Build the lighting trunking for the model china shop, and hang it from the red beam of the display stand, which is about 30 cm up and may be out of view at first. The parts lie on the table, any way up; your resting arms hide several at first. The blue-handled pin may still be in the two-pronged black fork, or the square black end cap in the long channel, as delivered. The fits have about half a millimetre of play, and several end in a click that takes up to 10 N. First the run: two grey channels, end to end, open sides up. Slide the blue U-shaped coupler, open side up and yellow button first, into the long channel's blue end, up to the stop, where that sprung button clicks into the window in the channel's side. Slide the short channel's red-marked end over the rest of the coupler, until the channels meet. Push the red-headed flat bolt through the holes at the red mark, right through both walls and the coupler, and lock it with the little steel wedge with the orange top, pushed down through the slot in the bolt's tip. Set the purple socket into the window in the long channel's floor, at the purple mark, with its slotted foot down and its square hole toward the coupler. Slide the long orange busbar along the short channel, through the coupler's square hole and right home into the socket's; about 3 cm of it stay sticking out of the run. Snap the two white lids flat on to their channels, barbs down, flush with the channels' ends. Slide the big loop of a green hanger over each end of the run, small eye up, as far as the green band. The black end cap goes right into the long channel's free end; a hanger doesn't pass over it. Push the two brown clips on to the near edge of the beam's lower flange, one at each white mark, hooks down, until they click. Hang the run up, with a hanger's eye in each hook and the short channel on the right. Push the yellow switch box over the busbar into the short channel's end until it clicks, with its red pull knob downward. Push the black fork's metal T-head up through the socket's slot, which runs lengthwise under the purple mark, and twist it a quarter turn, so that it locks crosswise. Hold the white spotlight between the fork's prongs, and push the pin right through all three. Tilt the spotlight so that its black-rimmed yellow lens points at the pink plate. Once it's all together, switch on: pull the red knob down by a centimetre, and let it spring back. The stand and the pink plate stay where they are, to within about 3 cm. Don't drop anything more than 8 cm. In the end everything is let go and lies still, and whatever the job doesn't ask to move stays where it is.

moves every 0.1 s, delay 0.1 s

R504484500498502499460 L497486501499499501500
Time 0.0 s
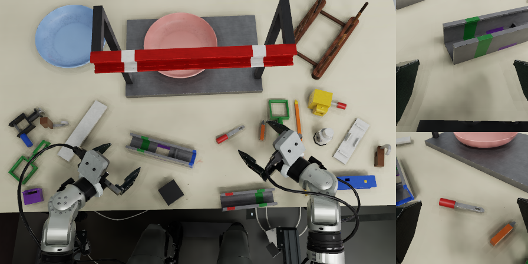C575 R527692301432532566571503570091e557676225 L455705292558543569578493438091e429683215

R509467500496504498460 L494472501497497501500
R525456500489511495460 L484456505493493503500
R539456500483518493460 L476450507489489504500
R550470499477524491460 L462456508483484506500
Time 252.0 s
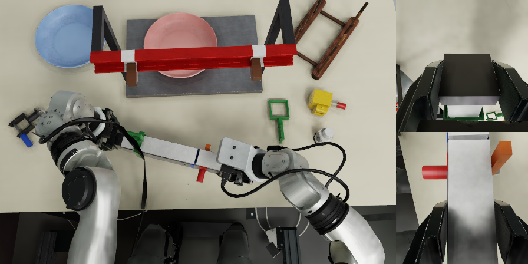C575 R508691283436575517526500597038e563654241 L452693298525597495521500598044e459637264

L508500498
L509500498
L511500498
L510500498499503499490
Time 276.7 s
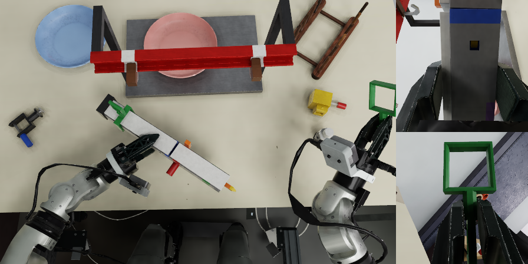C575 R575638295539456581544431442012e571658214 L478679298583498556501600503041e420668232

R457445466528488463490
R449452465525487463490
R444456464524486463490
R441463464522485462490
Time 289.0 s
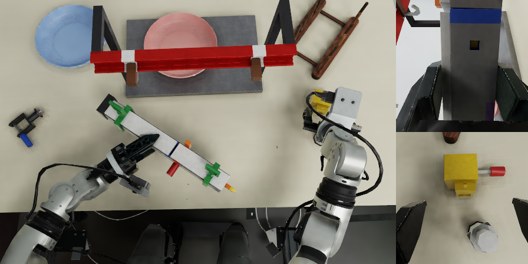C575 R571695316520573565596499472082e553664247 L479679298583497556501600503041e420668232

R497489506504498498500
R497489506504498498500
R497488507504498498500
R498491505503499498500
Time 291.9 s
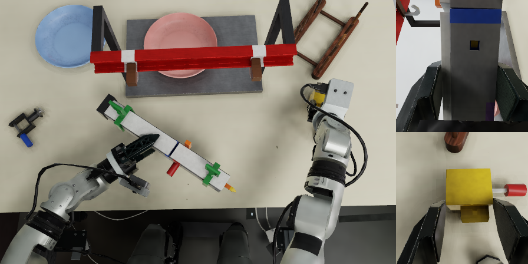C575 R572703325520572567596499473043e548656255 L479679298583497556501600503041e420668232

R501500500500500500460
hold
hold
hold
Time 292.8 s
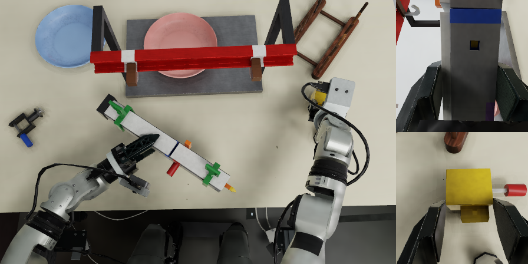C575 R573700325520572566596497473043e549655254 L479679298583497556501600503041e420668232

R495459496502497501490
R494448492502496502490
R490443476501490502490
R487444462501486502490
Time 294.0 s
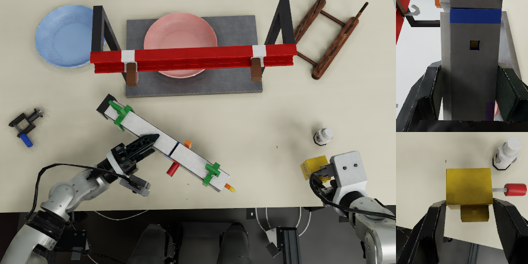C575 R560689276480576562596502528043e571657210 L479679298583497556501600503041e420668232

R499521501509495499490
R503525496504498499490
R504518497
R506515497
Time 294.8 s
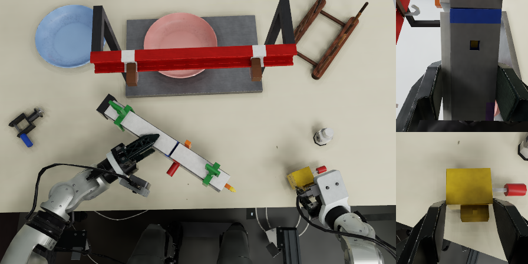C575 R558701276476571566594500535043e568662202 L479679298583497556501600503041e420668232

R508506498
R507502498
R507500498
R507500498
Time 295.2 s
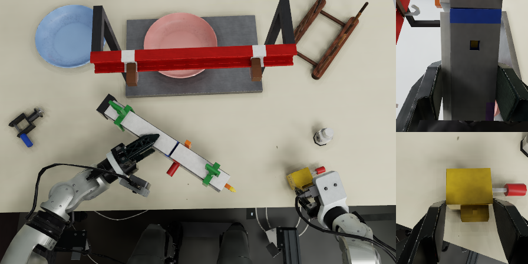C575 R558703276476571566594499535043e568662202 L479679298583497556501600503041e420668232

R507500498
R507500498
R507500498
R505500499
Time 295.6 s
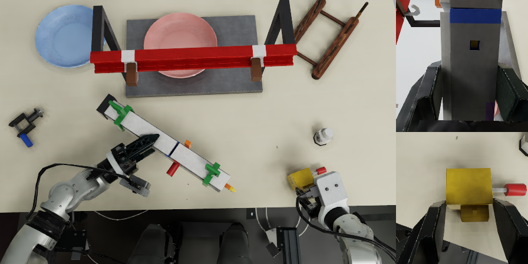C575 R559703275476571567594500534043e568662201 L479679298583497556501600503041e420668232

R502500499
hold
hold
hold
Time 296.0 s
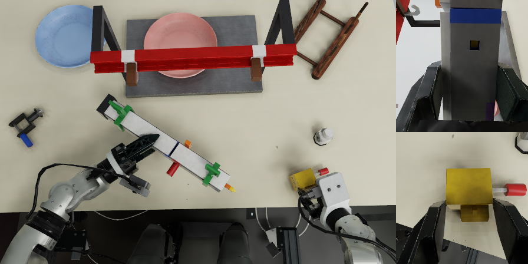C575 R560703275477571567595500533043e568662201 L479679298583497556501600503041e420668232

hold
R499500500500499500540
R500500500500499500540
R500500500500499500535
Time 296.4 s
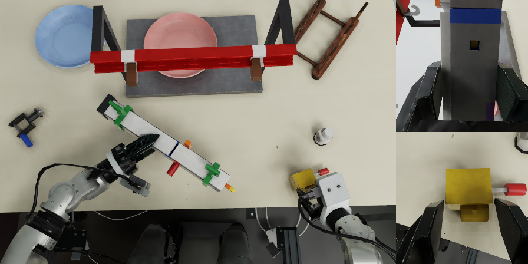C575 R560703275477571567595500533068e568662201 L479679298583497556501600503041e420668232

R500500500500500499515
hold
hold
hold
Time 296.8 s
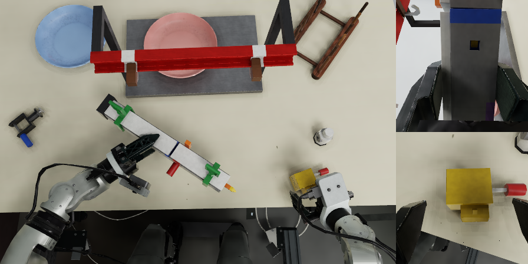C575 R560703275477571567594499533082e568662201 L479679298583497556501600503041e420668232

hold
R501495497
R503490494
R504485492
R502483492
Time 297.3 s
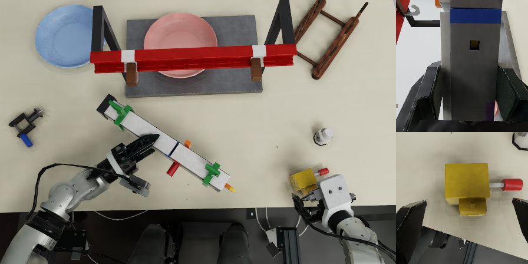C575 R561701273479572566594498533082e568660200 L479679298583497556501600503041e420668232

R501479494499499500500
R501475496497499500500
R498465503488500497500
R496459507481501494500
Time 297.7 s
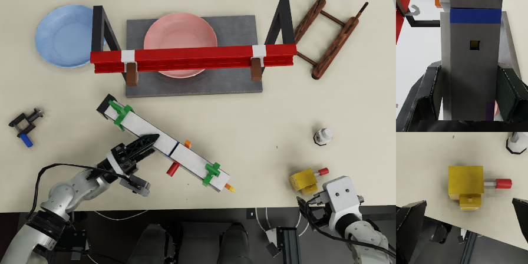C575 R561693272479575562594497535082e570654204 L479679298583497556501600503041e420668232

R494477512474501491500
R495507508467504492500
R497535503467505493500
R501547498469505493500e487500548
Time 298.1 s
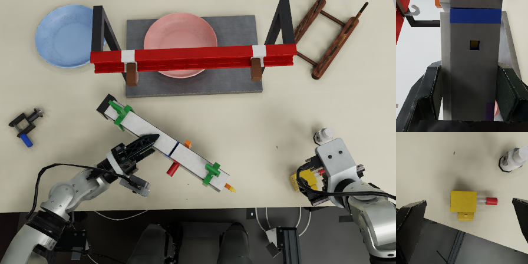C575 R557684281487590542593496537082e572644223 L479679298583497556501600503041e420668232

R505544489477504495500e491505525
R509521493489503496500
R506508495496502498500
R503500501
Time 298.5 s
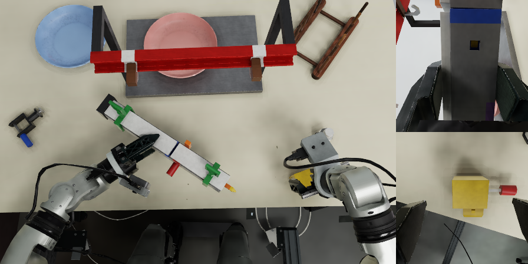C575 R558695278492597523593499536082e570645232 L479679298583497556501600503041e420668232

R501498503
R500498503
R500498503
hold
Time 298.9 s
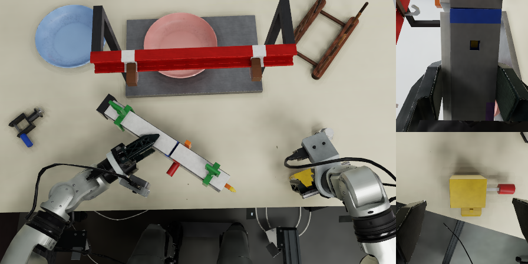C575 R558695278493597524594498535082e570645232 L479679298583497556501600503041e420668232

hold
hold
R498512504
R497525507
R499530508499501499500
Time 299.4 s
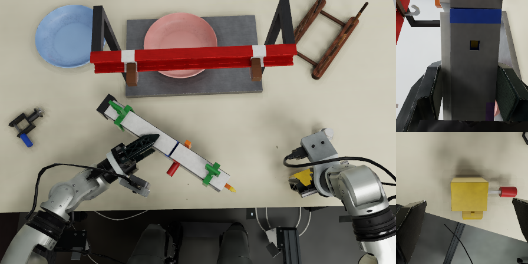C575 R557698280491597524594500535082e569646233 L479679298583497556501600503041e420668232

R502527506
R503521504e498502503
R502516504e499499502
R501510501
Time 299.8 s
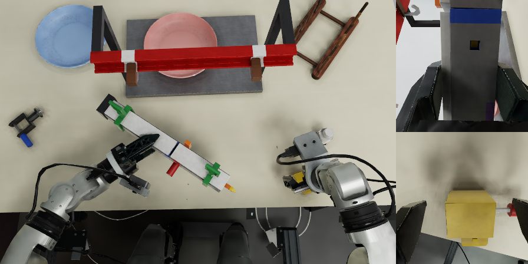C575 R557706282494597524594498534082e568650235 L479679298583497556501600503041e420668232

R500506499
R499502500
hold
hold
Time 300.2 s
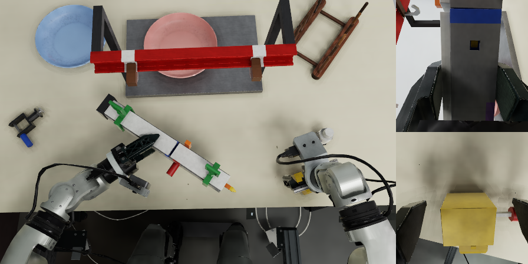C575 R558707282494597523594498534082e568649235 L479679298583497556501600503041e420668232

hold
hold
R499500500500500501460
R499500500500500501460
R499500500500500500460
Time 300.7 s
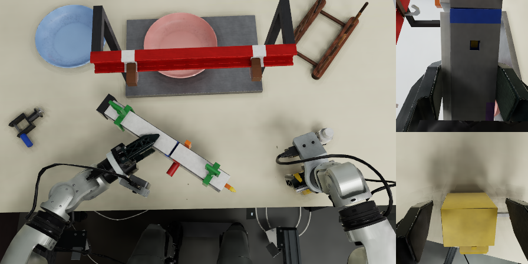C575 R557708282493597523594498534050e568649235 L479679298583497556501600503041e420668232

R500500499500500500460
R500500499500500500460
R500500499500500500460
R500500499500500500460
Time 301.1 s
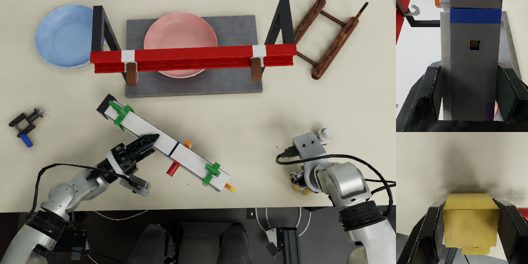C575 R557708282493597523594498534044e568649235 L479679298583497556501600503041e420668232

hold
hold
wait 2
R501493500
R501486500
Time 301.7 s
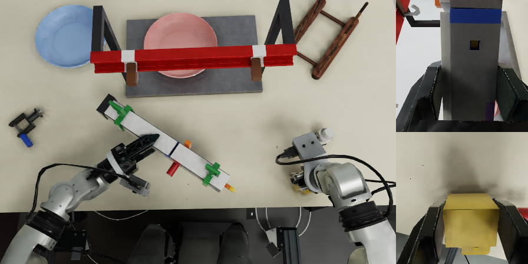C575 R557707281493597523594499534044e568649235 L479679298583497556501600503041e420668232

R491481504503499504490
R480480509506499508490
R459478518511498517490
R445476524514498524490e499501502
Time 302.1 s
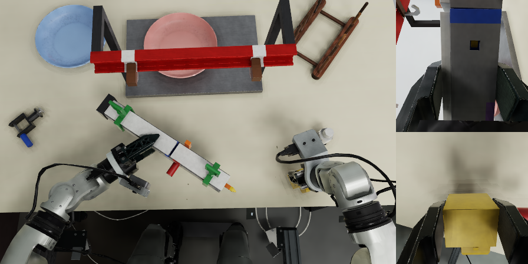C575 R552701284486595528594503534044e568648235 L479679298583497556501600503041e420668232

R431471531518499532490e498508502
R429467534521501535490
R434464533521505538490
R441457535522508539490
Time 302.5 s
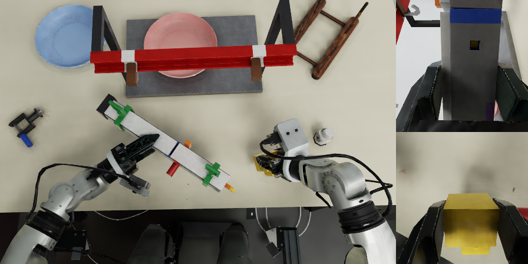C575 R529693293453575546587531538044e567653234 L479679298583497556501600503041e420668232

R458455532520514539490
R471452531518518539490
R489454527515521537490e486538488
R498453526515523537490e480541488
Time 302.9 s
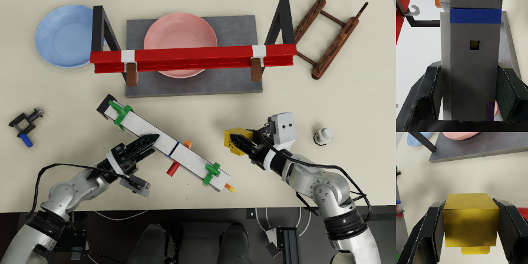C575 R517681303439539569573561530044e564664231 L479679298583497556501600503041e420668232

R515461521512525535490
R530464520510528533490
R539475513507530532490
R543482508505530532490e469531481
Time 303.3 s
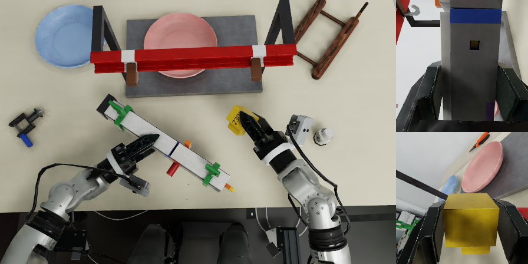C575 R525672310456509589551585516044e556677225 L479679298583497556501600503041e420668232

R550494502503531530490e464530481
R553503499502531529490
R558511495500531525490 L504491502499494500490
R555515492500529525490 L509483505499488500490
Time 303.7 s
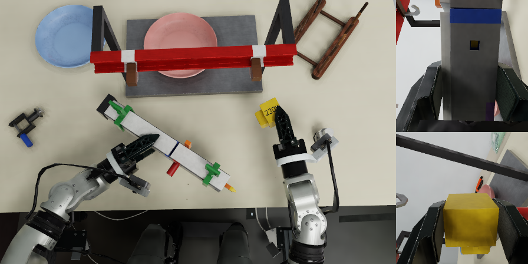C575 R544674310493499600520598503044e545685219 L479679298582498557500600502041e420669232

R540514492499523520490 L517472509500478498490
R525512494500518516490e471508500 L522467514501471497490
R508505497500509508490e476506503 L525485515500466497490
R499500499500503502490 L524505515500464499490
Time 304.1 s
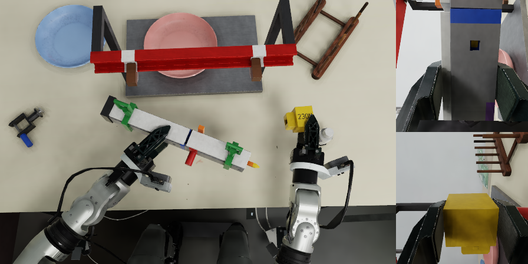C575 R558679307520502598497600499044e538688217 L487670302562496578505600501041e427676231

R494495501 L520524512500469501490
R490494502502497499490 L516527508501474503490
R489493502503497499490 L507520504501485505490
R489493503503497499490e493501503 L505507500502494504490
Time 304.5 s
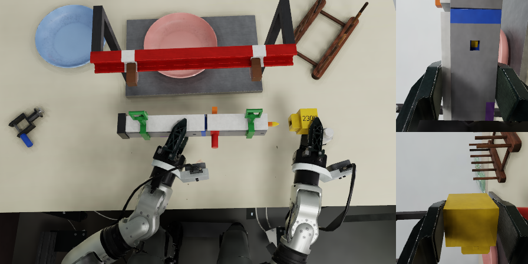C575 R559680307521503598499600498044e535689218 L492680306533500594505600499041e441686233

R490494502502497499490e493501503 L504497497504500503490
R494496501 L505495497503501501490
L507495496503502501490
L507494496503502500490
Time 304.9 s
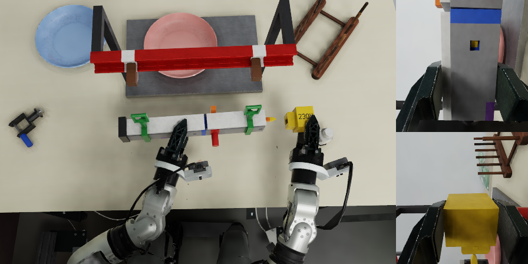C575 R557678308518500598500600500044e534689218 L491680306532500595503600499041e443687233

L506495497503501500490
L504496498
L502497498
hold
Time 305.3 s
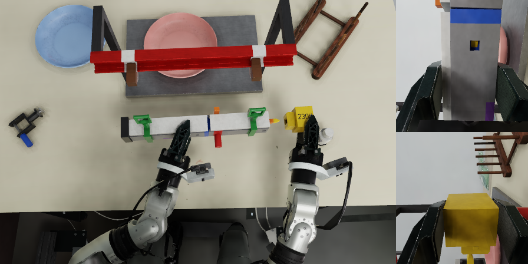C575 R556678308518501598500600499044e534689218 L493679306533497594503600502041e444687233

hold
hold
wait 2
R497500500
R494499500500499501490
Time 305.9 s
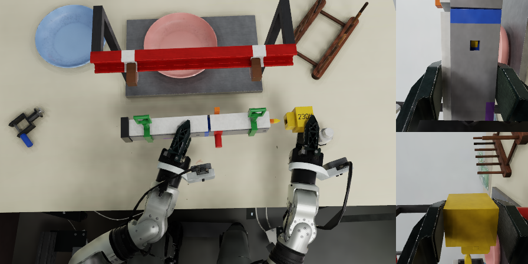C575 R556678308518501598499600499044e534689218 L493679305533497594503600502041e444687233

R493499500
R493499500
R492500499499499500490
R493500499e489501502
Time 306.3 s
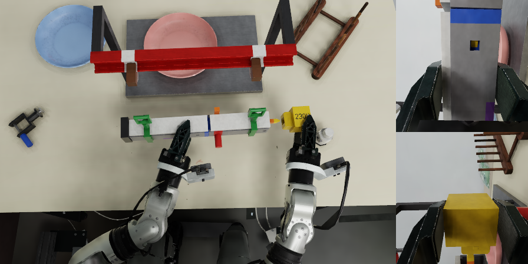C575 R554677308517501599499600499044e532689219 L493679305533497594503600502041e444687233

R492501499e488501502
R495502500e495500500 Le499500500
R495500499
R494500500
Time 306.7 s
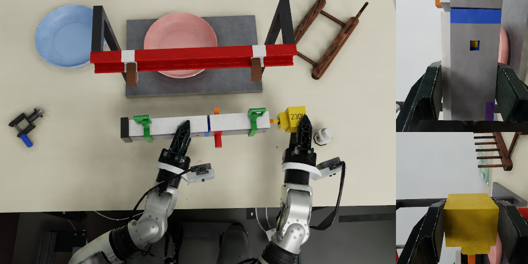C575 R553678307517502598499600498044e530689219 L493679305532497595502600502041e444687233

R495500500e499500498 Le500500500
R494501500
R495502499e501500497 Le500500500
R494502499
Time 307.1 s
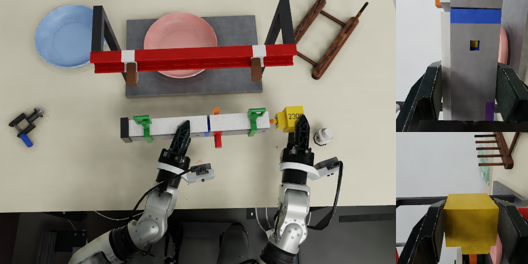C575 R551677307517501598499600499044e530689218 L493679305532497595502600502041e444687233

R494501499
R495500500e500500498 Le500500500
R493501499
R495501500e502500497 Le500500500
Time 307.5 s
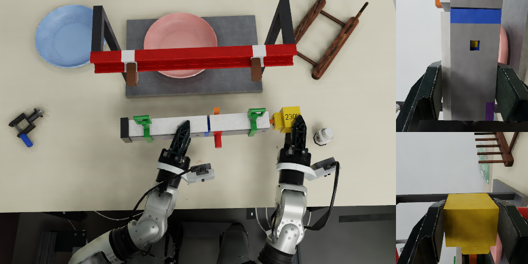C575 R549677307517502598499600498044e529689218 L493679305532497595502600502041e444687233

R494501499
R494501500
R495501499
R497501499
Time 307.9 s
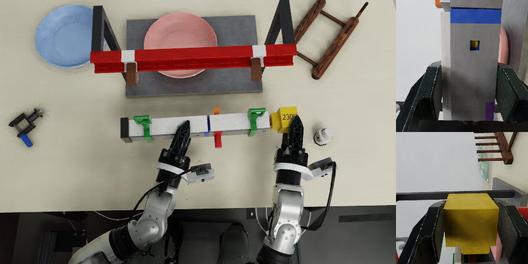C575 R548677307517502599499600498044e529689217 L493679305532497595503600502041e444687233

R498501499
hold
hold
hold
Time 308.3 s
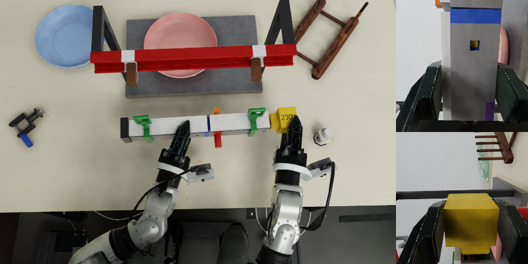C575 R548678307517502599499600498044e529689217 L492679305532497595503600502041e444687233

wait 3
R499501501500499500490
R498502501500498501490
R498502501
R498502501
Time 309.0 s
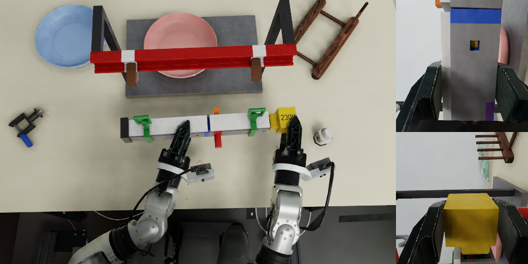C575 R547678307516501599499600499044e529689217 L493679305532497595503600502041e444687233

R500502501
R500502501
R500502501
hold
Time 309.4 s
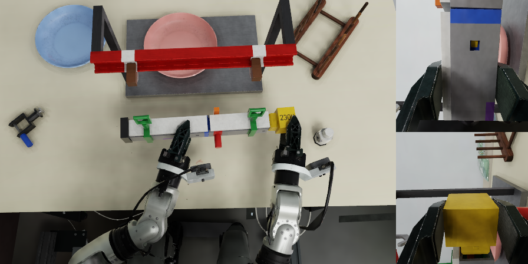C575 R547678307516502599499600499044e529689217 L493679305532497595503600502041e444687233

hold
hold
hold
hold
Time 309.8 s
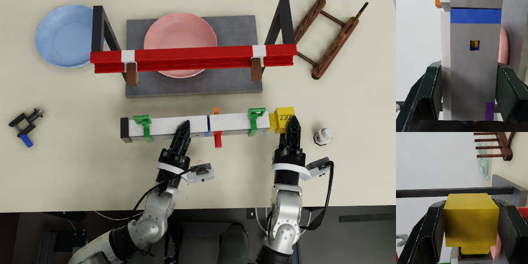C575 R547678307515502599498600498044e529689217 L493679305532497595503600502041e444687233

R498500500
R497500500
R497500500e501500499 Le499500500
R496500499
R496499499
R498500499e500500498 Le499500500
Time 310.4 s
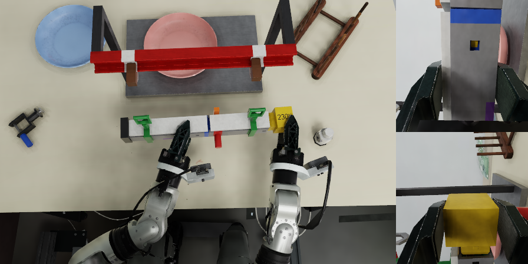C575 R546678307515502599498600498044e530689217 L493679305532497595503600502041e444687233

R497499499
R496500499
R497500498e500500498 Le499500500
R497500498
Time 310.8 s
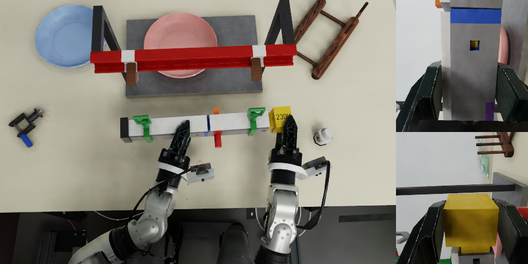C575 R545678307515502599497600499044e529689217 L492679305532497595503600502041e444687233

R497500499
R497499499e500500499 Le500500500
R495499499
R496499499e501500498 Le500500500
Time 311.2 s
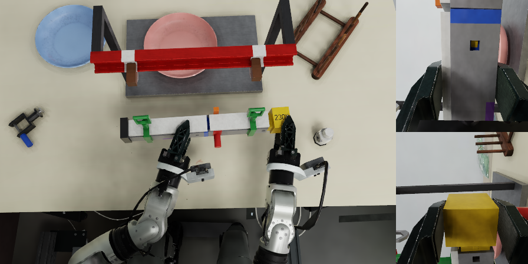C575 R544678307515502599498600499044e529689216 L492679305532497595503600502041e444687233

R494500498
R494500498
R492500499500498499490 L503500499500502500490
R490499500500497499490 L505499499
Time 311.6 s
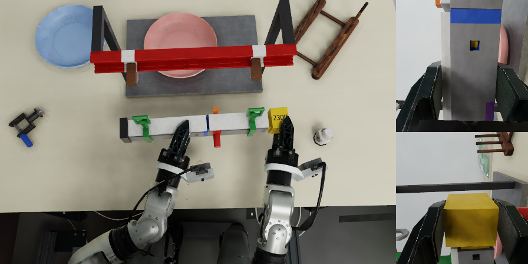C575 R543678307516502599498600499044e529689216 L492679306532497595503600502041e444687233

R491499500500497499490e501500499 L505499499e501500500
R489499501500496500490 L508499498500503500490
R487499501500496500490 L510499497500504499490
R487500501500496500490 L511499496500504500490
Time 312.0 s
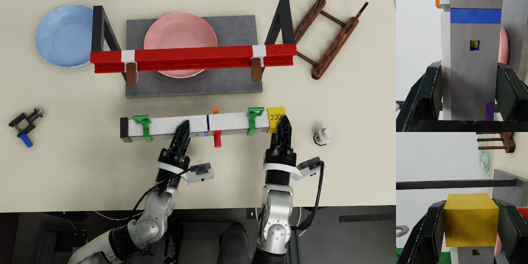C575 R542678307515501599498600499044e530689216 L492679306532497595503600502041e444687233

R484499502500495500490 L513499495500505499490
R481499502500493500490 L515498495500506499490
R482499502500493500490e499500501 L515498495500506499490e503500501
R479499502500492500490 L517498494500507499490
